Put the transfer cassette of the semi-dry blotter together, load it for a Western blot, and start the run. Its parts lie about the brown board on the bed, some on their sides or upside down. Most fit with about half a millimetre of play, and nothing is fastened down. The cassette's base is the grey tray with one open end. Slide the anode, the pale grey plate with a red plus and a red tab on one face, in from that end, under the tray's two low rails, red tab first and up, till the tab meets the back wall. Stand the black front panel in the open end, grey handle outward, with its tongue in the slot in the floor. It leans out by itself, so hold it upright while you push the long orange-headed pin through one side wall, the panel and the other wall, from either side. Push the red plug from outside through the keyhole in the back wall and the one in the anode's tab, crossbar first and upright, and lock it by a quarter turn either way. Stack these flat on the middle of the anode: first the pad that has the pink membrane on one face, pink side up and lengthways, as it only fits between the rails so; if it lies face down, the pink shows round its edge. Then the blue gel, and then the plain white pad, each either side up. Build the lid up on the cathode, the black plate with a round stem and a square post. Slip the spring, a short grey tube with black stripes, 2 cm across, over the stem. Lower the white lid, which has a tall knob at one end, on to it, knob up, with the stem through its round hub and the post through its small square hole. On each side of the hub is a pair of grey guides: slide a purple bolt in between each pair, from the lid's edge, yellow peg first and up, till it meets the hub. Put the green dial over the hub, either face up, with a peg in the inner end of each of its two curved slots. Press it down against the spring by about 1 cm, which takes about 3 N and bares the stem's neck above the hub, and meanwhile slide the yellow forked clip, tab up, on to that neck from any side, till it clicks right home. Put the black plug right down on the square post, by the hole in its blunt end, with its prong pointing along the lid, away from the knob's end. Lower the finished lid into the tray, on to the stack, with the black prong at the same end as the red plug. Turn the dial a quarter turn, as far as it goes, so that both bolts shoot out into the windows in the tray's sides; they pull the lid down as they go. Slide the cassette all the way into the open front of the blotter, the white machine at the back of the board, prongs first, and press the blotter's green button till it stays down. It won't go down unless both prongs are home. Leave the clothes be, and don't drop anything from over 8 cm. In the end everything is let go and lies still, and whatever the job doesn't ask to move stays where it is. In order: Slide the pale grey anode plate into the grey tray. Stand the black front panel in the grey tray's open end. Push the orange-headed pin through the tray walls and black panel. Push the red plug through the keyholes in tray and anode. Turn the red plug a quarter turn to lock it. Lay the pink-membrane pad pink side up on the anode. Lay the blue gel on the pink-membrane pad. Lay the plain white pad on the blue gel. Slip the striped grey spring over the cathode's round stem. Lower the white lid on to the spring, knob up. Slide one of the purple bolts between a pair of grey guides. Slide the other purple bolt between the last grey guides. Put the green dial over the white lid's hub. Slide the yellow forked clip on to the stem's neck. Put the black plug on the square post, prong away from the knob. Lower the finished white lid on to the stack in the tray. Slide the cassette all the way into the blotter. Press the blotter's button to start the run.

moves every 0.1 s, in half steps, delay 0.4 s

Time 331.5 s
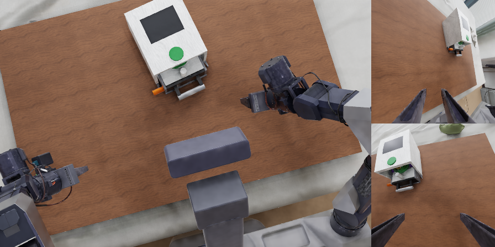C582 R550792307474593525594519527093 L439791261552578534578440520026

R532484490503502503500
R535486487
R526484495505504503500
R519484497505504503500
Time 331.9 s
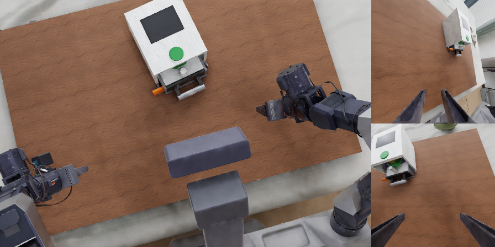C582 R561792301476594523595518525093 L439791261552578534578440520026

R510484503505502503500
R507486504
R505486505503500503500
R507486504
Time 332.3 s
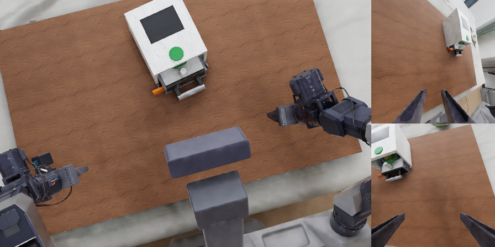C582 R568793297478595521596517524093 L439791261552578534578440520026

R505486505503502503500
R504486507505502503500
R505486505505502503500
R500486508505502503500
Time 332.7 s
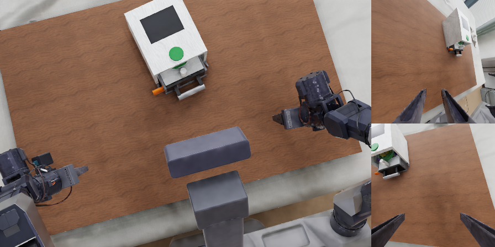C582 R571793295479596519596516523093 L439791261552578534578440520026

R495486511507500504500
R493486512507500504500
R493486512507500504500
R492486514507500504500
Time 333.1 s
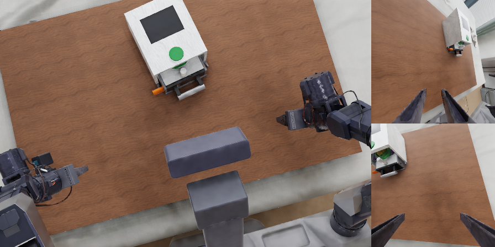C582 R573793294480596518596516522093 L439791261552578534578440520026

R490486514507500504500
R493490511505500503500
R494492507
R497496505
R497498503
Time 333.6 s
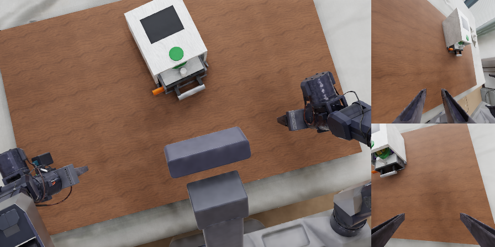C582 R573793294480596518596516522093 L439791261552578534578440520026

hold
hold
hold
hold
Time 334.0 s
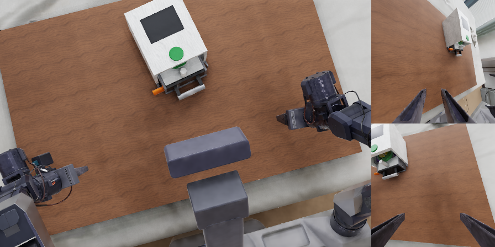C582 R573792295479596520596516522093 L439791261552578534578440520026

hold
hold
hold
hold
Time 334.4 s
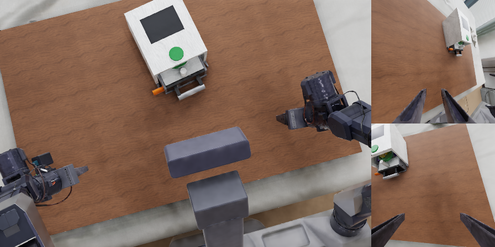C582 R573792295479596520596516522093 L439791261552578534578440520026

hold
hold
hold
hold
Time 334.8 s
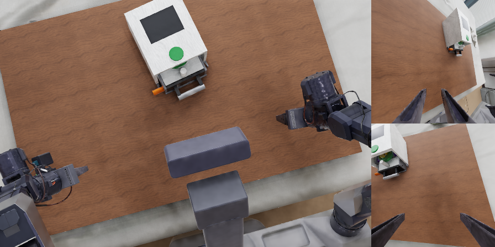C582 R573792295479596520596516522093 L439791261552578534578440520026

hold
hold
hold
hold
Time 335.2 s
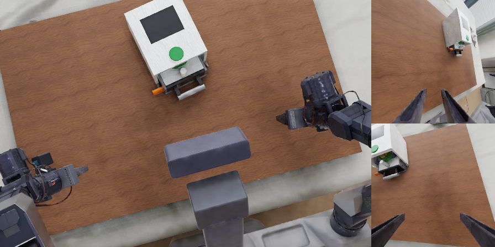C582 R573792295479596520596516522093 L439791261552578534578440520026

done
